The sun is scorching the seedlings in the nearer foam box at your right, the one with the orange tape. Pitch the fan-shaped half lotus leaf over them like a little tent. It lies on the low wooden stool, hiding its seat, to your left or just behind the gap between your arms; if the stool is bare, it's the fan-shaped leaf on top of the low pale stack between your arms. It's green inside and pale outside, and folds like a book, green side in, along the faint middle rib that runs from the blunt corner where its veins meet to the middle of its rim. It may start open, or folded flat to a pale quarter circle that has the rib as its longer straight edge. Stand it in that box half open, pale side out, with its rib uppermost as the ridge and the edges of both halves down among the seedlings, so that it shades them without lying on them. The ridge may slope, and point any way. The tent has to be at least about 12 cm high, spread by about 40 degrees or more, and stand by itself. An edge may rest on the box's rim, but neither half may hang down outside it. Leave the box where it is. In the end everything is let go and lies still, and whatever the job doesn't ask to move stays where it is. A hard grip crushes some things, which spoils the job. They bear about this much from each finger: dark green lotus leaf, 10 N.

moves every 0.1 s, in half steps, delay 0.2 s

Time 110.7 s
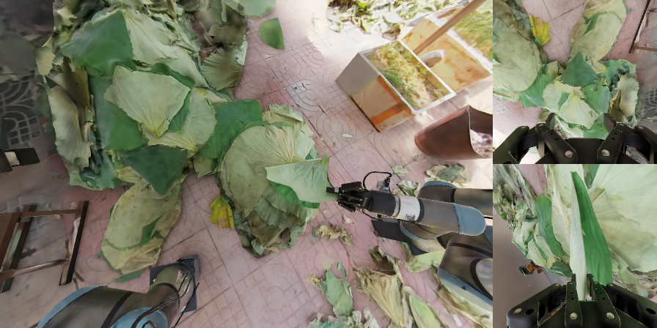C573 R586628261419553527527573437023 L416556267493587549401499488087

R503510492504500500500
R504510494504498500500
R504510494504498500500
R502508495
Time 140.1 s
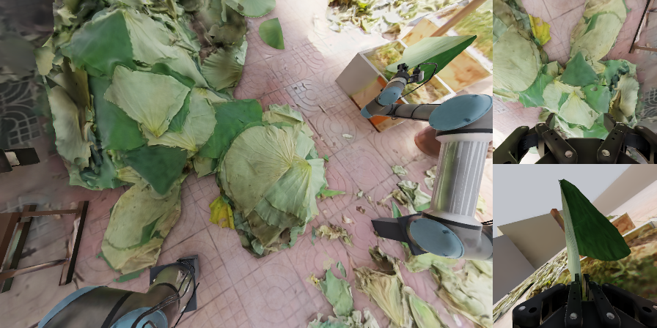C573 R747636440566507574557559443011 L416556267493587549401499488087

hold
hold
hold
hold
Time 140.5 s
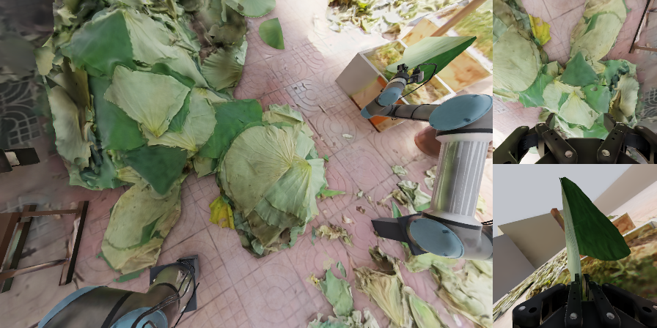C573 R747637439566507575557559443011 L416556267493587549401499488087

hold
R491498504
R484498508
R476496509499502503500
R472498511
R472500511500500504500
R474500510
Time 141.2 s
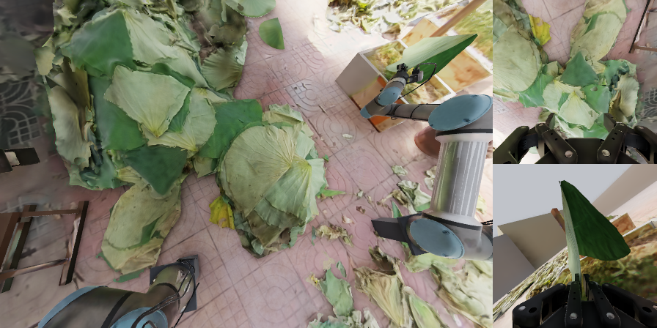C573 R746636440566508574557559443011 L416556267493587549401499488087

R473500508502500504500
R475500507
R477502506502502504500
R479502507
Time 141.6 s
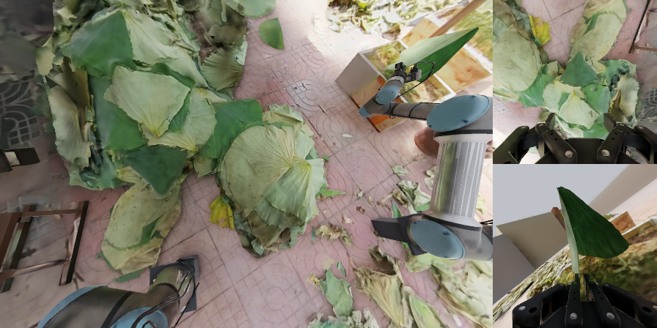C573 R743636441566508574556560443011 L416556267493587549401499488087

R483502506
R485502505
R486502504
R486504502
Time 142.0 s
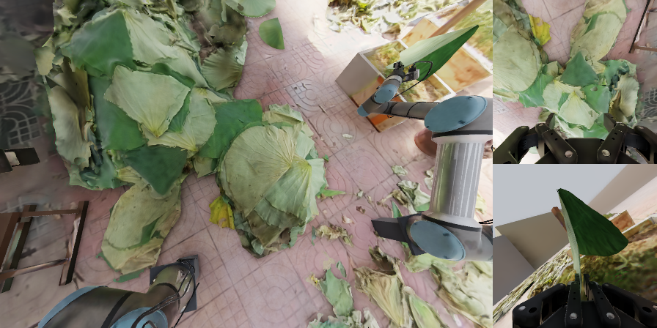C573 R740636441567509574555561443011 L416556267493587549401499488087

R487504501
R487504501
R487504501
R488504503
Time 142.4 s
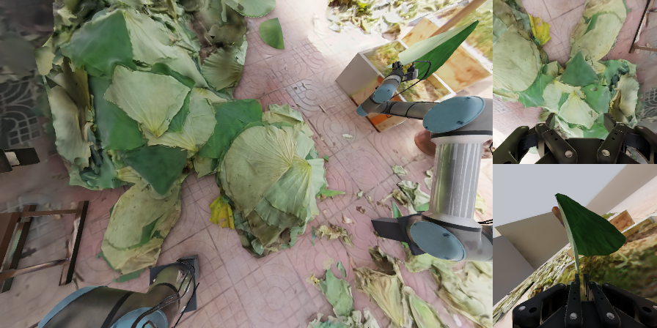C573 R739636442567509574555561443011 L416556267493587549401499488087

R490504502
R490502502
R490502502499500503500
R490502502
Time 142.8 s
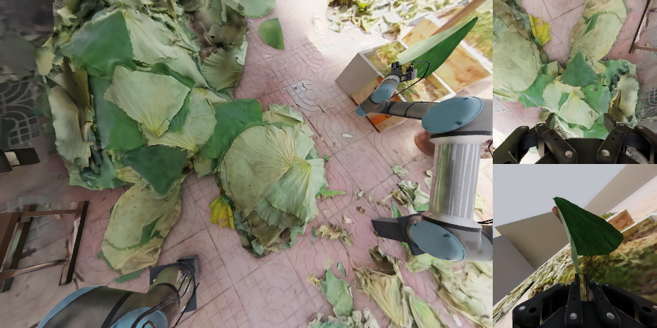C573 R738637442567509574555561443011 L416556267493587549401499488087

R490502502
R489502501
R489500501
R490498502
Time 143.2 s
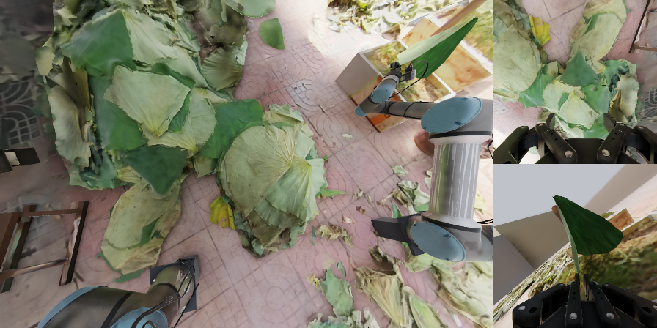C573 R737637442567510574554561443011 L416556267493587549401499488087

R492498502
R495498503
R496498502
hold
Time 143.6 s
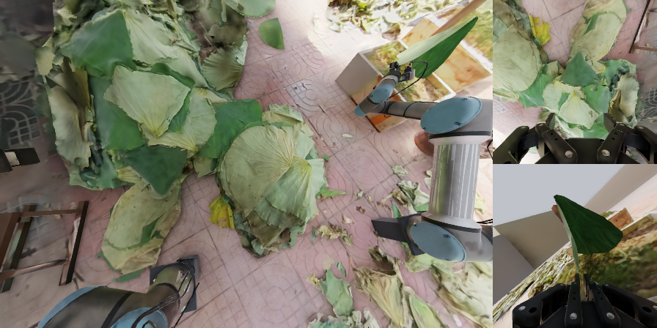C573 R736638442567510574554561442011 L416556267493587549401499488087

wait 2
R490494493
R483490483
R478484477
R477480475
R476478472
R475476470
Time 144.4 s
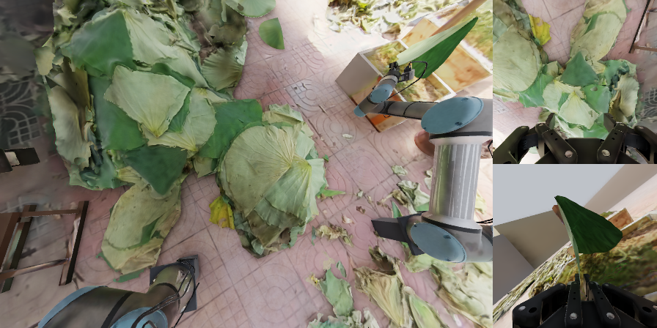C573 R735637441567510574554561442011 L416556267493587549401499488087

R474474468
R476476472
R477472473502500499522
R478470473502500499522
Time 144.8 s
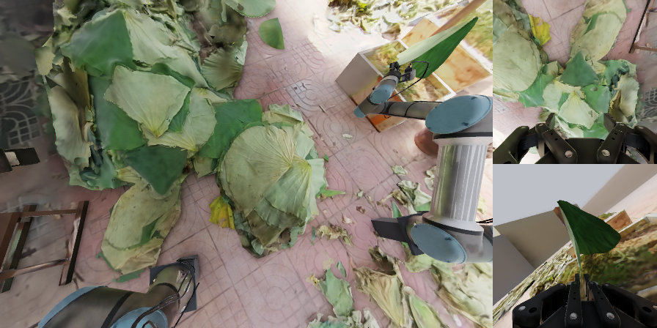C573 R731634437567510574554561442011 L416556267493587549401499488087

R478466473502500499522
R478464473500500500522
R479462474500500500509
R479460474
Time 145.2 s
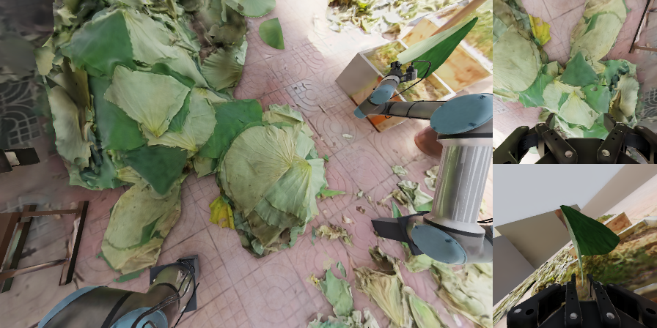C573 R729631434567510574554561443028 L416556267493587549401499488087

R479460474
R479460474
R484468481
R484468481500500500540
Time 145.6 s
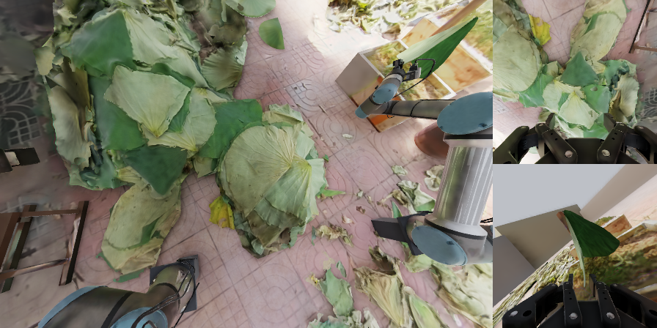C573 R726627431567510574554561443033 L416556267493587549401499488087

R484466481500500500540
R481464478500500500540
R480462476500500500540
R484468481500500500540
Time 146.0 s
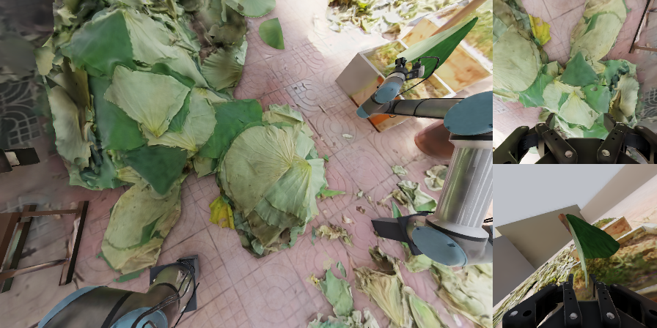C573 R724623429567510574554561443039 L416556267493587549401499488087

R489478485500500500529
R494486492500500500515
R497492495500500500516
R499494498500500500505
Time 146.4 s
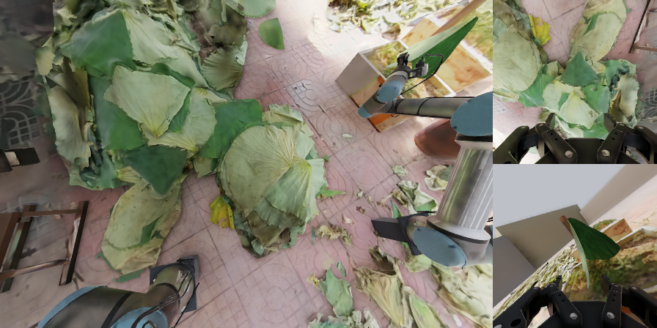C573 R722620427567510574554561443078 L416556267493587549401499488087

R499496498
hold
hold
hold
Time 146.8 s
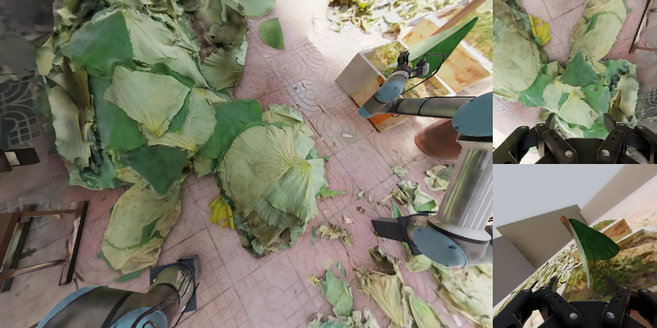C573 R722619426567510574554561443088 L416556267493587549401499488087

hold
hold
hold
hold
